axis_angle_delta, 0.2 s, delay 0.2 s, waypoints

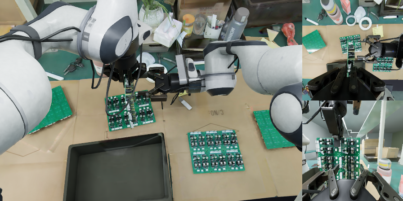R 554 21 228, 2 100 1, 100 -2 -1, 75. L 507 58 309, -2 0 -100, 1 -100 0, 13. Camera 68 10 948, 50 -4 -87, -7 -100 0

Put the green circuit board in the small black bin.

right position: -0.6 -8.0 0.0; rotation: -0.63 -0.29 0.72 1.1; gripper: 7.5
left position: -4.9 1.3 2.0; rotation: 1.00 -0.08 0.00 5.4; gripper: 0.0
